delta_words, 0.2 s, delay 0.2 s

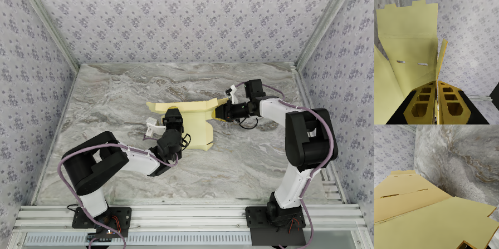R 104 758 483, -85 51 13, 53 83 20, 1. L -55 681 464, -2 1 100, -4 -100 0, 1. Camera 855, -1 86 50, 100 1 0

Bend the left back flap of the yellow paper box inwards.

R left 7 down 51 near 3 tipnear 16 ccw 1 tipright 6 close 1 L left 2 down 45 away 9 ccw 1 tipleft 3 close 1
